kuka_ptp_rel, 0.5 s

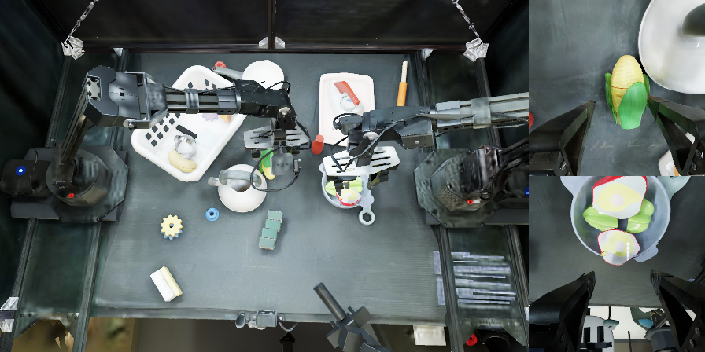R joints -5 -8 33 13 69 72, -32 -193 118, -21 -6 -98, 17 -98 2, 61. L joints 13 37 -15 -11 75 96, 73 -6 33, -20 8 -98, -15 98 11, 58. Camera -279 -2 925, 32 2 -95, 2 -100 -1

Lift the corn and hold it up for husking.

R: PTP_REL {A1 -0.10, A2 0.00, A3 -0.04, A4 0.05, A5 0.17, A6 -0.09}
R: GRIP(61.2)
L: PTP_REL {A1 0.08, A2 0.10, A3 -0.23, A4 -0.24, A5 0.33, A6 -0.09}
L: GRIP(19.3)
